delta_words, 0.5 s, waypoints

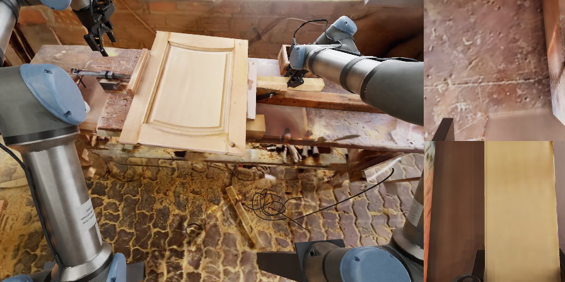R 363 731 685, -38 93 0, 2 0 100, 43. L -383 608 725, 17 99 -3, -17 0 -99, 79. Camera 761, 4 89 46, 100 -4 0

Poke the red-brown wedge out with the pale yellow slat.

R right 12 open 14 L right 12 down 26 away 16 cw 1 tipright 2 close 1
